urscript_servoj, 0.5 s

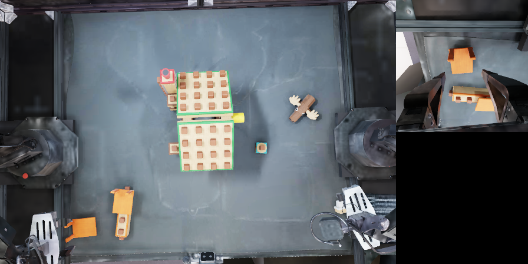R joints 63 -14 58 -1 45 51, -181 -384 30, -1 0 -100, -97 -24 1, 64. L joints -65 -16 46 0 60 110, -217 362 88, 0 0 -100, 100 7 0, 61. Camera -8 15 856, 7 1 -100, -3 -100 -1
servoj([1.1007, -0.2468, 1.0158, -0.0147, 0.7801, 0.8869]) # right
rq_move(4) # right
servoj([-1.1337, -0.2826, 0.8000, -0.0063, 1.0395, 1.9240]) # left
rq_move(17) # left

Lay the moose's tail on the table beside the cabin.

servoj([1.0991, -0.2382, 1.0232, -0.0161, 0.7747, 0.8975]) # right
rq_move(2) # right
rq_move(13) # left
